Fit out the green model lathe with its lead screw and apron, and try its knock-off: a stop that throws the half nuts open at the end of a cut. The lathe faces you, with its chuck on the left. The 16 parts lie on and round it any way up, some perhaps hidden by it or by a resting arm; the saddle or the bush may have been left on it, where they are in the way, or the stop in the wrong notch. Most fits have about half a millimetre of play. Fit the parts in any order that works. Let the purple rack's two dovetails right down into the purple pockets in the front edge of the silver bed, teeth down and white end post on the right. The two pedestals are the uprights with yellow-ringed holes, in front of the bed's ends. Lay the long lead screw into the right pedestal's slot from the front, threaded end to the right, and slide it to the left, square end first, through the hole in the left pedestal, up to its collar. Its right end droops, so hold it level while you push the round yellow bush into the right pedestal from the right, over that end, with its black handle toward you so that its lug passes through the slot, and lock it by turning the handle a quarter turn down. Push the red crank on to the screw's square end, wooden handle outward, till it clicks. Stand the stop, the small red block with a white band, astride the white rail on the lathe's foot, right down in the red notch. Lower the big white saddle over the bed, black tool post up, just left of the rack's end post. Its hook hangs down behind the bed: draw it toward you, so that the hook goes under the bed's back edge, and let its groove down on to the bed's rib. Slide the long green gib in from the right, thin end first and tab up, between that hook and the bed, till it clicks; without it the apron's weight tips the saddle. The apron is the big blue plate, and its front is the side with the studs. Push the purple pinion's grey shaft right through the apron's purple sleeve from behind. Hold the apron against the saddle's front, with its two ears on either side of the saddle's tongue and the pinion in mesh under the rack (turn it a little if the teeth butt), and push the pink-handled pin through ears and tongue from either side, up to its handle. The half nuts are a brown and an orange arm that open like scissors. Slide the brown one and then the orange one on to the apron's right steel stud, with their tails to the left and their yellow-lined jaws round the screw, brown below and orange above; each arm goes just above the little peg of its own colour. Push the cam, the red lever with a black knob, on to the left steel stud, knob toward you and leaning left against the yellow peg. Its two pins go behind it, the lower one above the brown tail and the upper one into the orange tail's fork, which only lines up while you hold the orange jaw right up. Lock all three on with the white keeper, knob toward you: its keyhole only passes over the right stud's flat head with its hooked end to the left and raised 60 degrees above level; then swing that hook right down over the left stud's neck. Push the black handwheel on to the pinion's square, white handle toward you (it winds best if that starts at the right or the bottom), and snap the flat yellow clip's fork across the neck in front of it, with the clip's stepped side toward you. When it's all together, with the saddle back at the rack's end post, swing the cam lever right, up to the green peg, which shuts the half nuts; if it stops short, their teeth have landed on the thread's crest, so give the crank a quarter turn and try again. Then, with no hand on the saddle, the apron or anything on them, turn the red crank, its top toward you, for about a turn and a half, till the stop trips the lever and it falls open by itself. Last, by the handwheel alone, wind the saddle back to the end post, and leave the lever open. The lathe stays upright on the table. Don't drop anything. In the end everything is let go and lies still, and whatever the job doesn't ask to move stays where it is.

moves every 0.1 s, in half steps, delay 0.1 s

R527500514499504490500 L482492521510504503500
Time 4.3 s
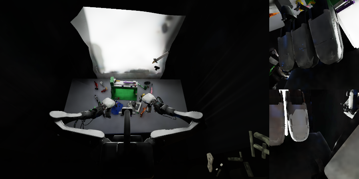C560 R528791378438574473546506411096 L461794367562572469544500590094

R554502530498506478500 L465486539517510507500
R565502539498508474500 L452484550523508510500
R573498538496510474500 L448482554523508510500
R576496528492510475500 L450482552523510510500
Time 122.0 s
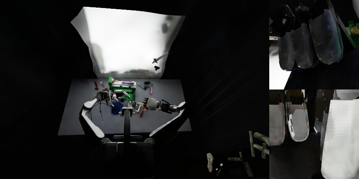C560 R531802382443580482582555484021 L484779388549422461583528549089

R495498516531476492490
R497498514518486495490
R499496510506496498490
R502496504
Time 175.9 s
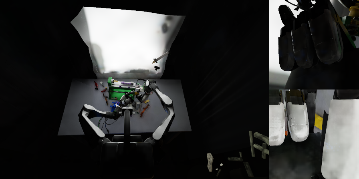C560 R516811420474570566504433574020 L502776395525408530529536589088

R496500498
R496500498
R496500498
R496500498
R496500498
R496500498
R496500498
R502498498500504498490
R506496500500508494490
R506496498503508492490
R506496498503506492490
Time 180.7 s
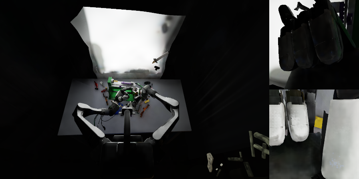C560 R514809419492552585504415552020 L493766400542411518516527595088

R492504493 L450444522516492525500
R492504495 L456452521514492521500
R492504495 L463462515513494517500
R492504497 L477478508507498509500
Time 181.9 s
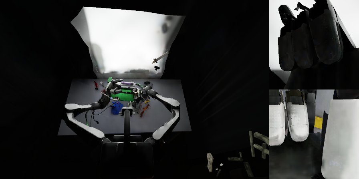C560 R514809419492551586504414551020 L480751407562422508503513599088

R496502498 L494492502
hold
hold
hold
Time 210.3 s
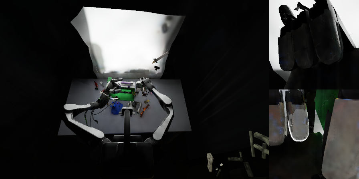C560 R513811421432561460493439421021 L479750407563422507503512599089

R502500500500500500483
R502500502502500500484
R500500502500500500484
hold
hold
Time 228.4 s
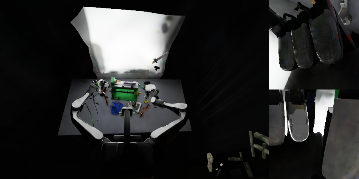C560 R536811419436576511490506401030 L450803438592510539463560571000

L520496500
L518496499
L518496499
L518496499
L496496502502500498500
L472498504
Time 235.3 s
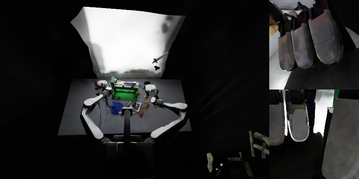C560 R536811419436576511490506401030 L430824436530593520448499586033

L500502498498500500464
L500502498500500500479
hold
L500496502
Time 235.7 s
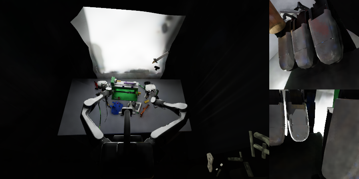C560 R536811419436576511490506401030 L430825436531593519448500585000

L500496502
L500496502
hold
hold
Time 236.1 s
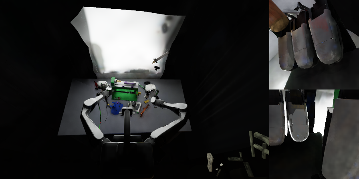C560 R536811419436576511490506401030 L430825436531593519448500586000

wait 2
L500500500500500500539
L500500500500500500539
L500500500500500500531
L498500500500500500519
L500502500498500500512
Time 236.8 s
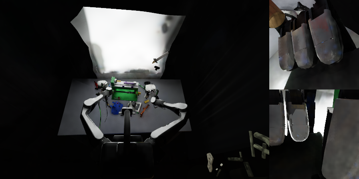C560 R536811419436576511490506401030 L430824436530593520448499586029

L500502498498500500508
L504504498500500498506
L502504498500500498505
L500502498498500500505
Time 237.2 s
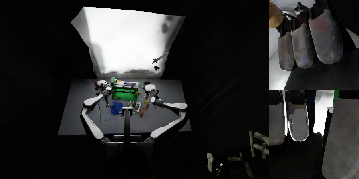C560 R536811419436576511490506401030 L430824436530593520448499585032

L500502500498500500505
L502502498500500500505
hold
hold
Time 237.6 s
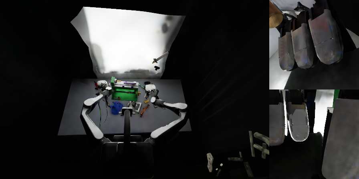C560 R536811419436576511490506401030 L430824436530593520448499585032

hold
hold
L496474496
L492446493
L484426495
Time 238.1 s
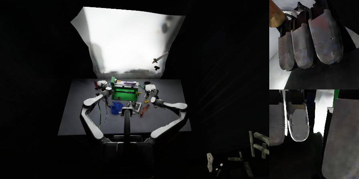C560 R536811419436576511490506401030 L431822434531594516449502586033

L472414502504502500500
L444438494500510500500
L427460488494518500500
L415474483492520499500
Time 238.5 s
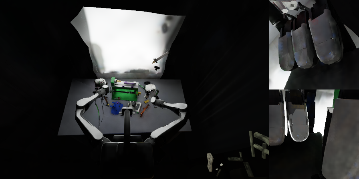C560 R536811419436576511490506401030 L425812432532594511457505590033

L413486487494518500500
L413498487494518502500
L417504487494518502500
L438500495498512502500
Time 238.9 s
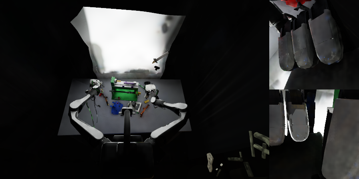C560 R536811419436576511490506401030 L411813428534594499471511595033

L448504498498508502500
L456510497498508502500
L464512497498508502500
L468508499498506504500
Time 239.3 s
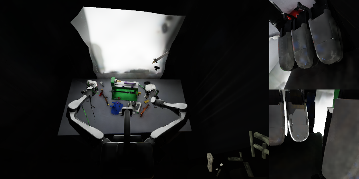C560 R536811419436576511490506401030 L404817426534594494477514596033

L472504502500504502500
L478502502500504502500
L482502503
L482502503502504502500
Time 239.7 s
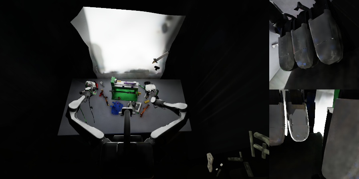C560 R536811419436576511490506401030 L400819426533594492480515597033

L482502503500504502500
L482502503
L488496505
L492494505
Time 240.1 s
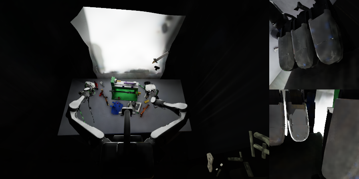C560 R536811419436576511490506401030 L398820425533594490482516597033

L496494506
L496494506
L494492506
L494492506
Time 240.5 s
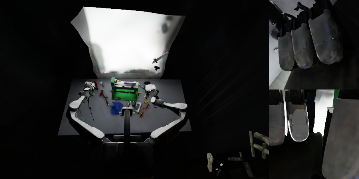C560 R536811419436576511490506401030 L398820425533594490482516597033

L496494504
L496496502
L498496502
hold
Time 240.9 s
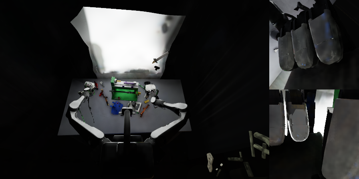C560 R536811419436576511490506401030 L398820426532594491482516597033

hold
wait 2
L537478509500502496495
L577454518503500492495
L595456521505500486480
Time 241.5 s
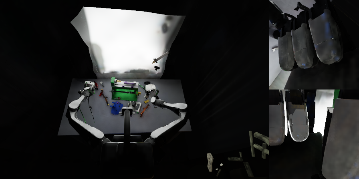C560 R536811419436576511490506401030 L402815427532594492481515597033

L593472517503502488481
L581480512501502492487
L554488508
L559494511502502494486
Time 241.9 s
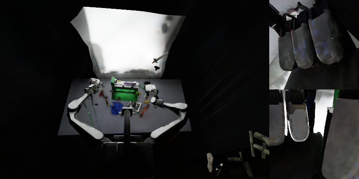C560 R536811419436576511490506401030 L417810431539592493483514598016

L567498513502502494486
L577498514500502494494
L587506519503502492500
L587514521503502492500
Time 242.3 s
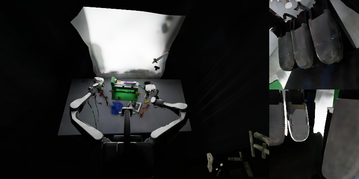C560 R536811419436576511490506401030 L429809434543590496483513598000

L579518516500502494500
L542528507
L508538501500502498500
L480546494
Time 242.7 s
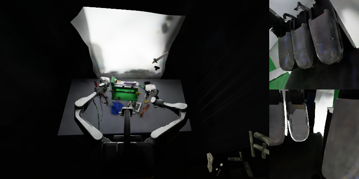C560 R536811419436576511490506401030 L439814436546588496485513598000

L469546492
L469536492
L469526490
L473514484
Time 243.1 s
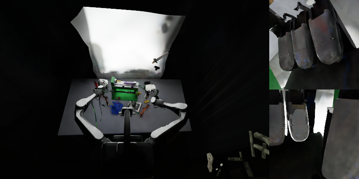C560 R536811419436576511490506401030 L433821434546589496484513598000

L471506480
L468502479
L470502480
L469502482
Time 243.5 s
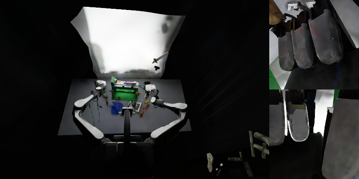C560 R536811419436576511490506401030 L427821431546589496484512598000

L469502482
L468502479
L468502479
L470504480
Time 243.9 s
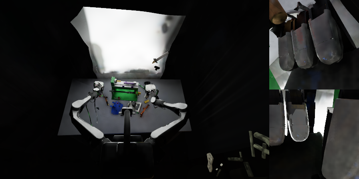C560 R536811419436576511490506401030 L422821429546589497484512598000

L473504482
L479504484
L487506487
L489506489
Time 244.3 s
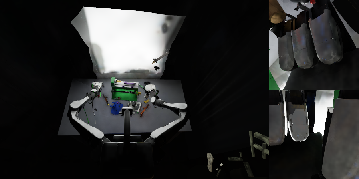C560 R536811419436576511490506401030 L418821427546589497483512598000

L489506487
L487506487
L485506485
L487506487
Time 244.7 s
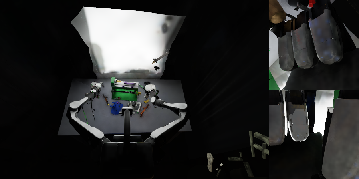C560 R536811419436576511490506401030 L416821425546589497484512598000

L493506491
L496506494
L500504494
L500504494
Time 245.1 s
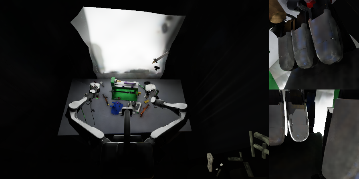C560 R536811419436576511490506401030 L415821425545589497484512598000

L502506496
L502506496
L500504496
L500504496
L500504498
L500504498
L500504498
L500504498
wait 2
L502502496
L502502498
hold
L518482505
L535464513
L544434522
L540408527506500494500
L498390520506502498500
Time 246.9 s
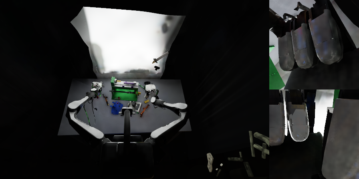C560 R536811419436576511490506401030 L422814425543590492487515598000

L457382509502502502500
L430408503502504500500
L418438502502506498500
L420460498502508498500
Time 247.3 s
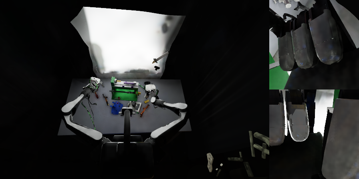C560 R536811419436576511490506401030 L413800424538591485496518598000

L431492515512504499500
L440520525518504501500
L446536522516506505500
L467522517512504501500
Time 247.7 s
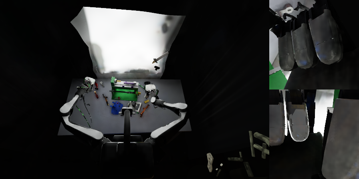C560 R536811419436576511490506401030 L402803426537592490501511599000

L488516505504506498500
L498516494498508496500
L505518490500506496500
L500506496
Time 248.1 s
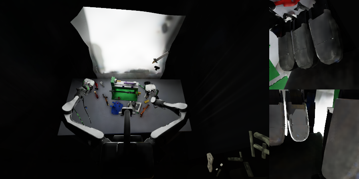C560 R536811419436576511490506401030 L400809425536593489505510599000

L500494504
L501488508
L501488508
L499488508
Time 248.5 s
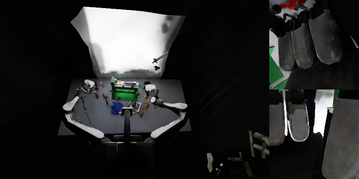C560 R536811419436576511490506401030 L400810424536593488505510599000

L499488508
L500490506
L498492504
L498496502
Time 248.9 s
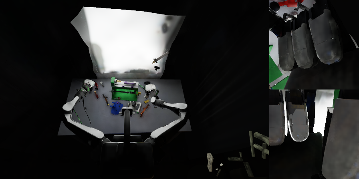C560 R536811419436576511490506401030 L401809425537592489505509599000

hold
hold
hold
L509494493504516504514
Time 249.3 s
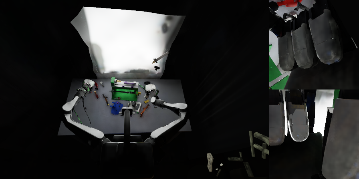C560 R536811419436576511490506401030 L400808425537592490505509599000

L519488487507532509506
L523486484509538509507
L520488481509538509508
L517490483511538509514
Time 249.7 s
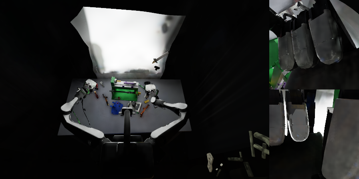C560 R536811419436576511490506401030 L404806423529595488528503596002

L517494483511538509513
L519500483509536509518
L519502483509536509515
L519508483509536509520
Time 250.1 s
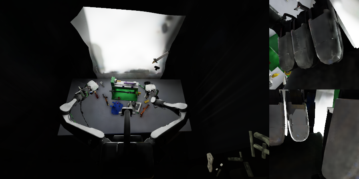C560 R536811419436576511490506401030 L408805421518598490551499586015

L517510483509536509516
L519516483509536509514
L519518485509538509510
L519524483507536509507
